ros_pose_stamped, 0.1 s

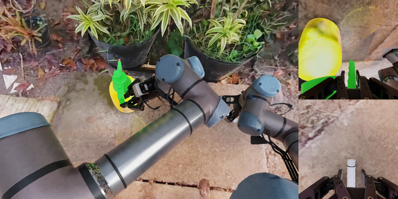R 546 -415 28, -2 -2 -100, -75 67 -1, 52. L 519 76 193, -22 81 -55, -97 -15 17, 32. Camera 264 -44 867, 37 3 -93, 7 -100 0
right_pose: {position: {x: 0.5459, y: -0.4148, z: 0.0280}, orientation: {x: 0.409, y: -0.913, z: 0.008, w: 0.012}}
right_gripper: {position: 0.0522}
left_pose: {position: {x: 0.5187, y: 0.0756, z: 0.1930}, orientation: {x: -0.639, y: 0.604, z: 0.405, w: 0.250}}
left_gripper: {position: 0.0323}

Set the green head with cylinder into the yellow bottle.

right_pose: {position: {x: 0.5459, y: -0.4148, z: 0.0230}, orientation: {x: 0.409, y: -0.912, z: 0.008, w: 0.012}}
right_gripper: {position: 0.0515}
left_pose: {position: {x: 0.5186, y: 0.0756, z: 0.1929}, orientation: {x: -0.640, y: 0.603, z: 0.406, w: 0.250}}
left_gripper: {position: 0.0325}
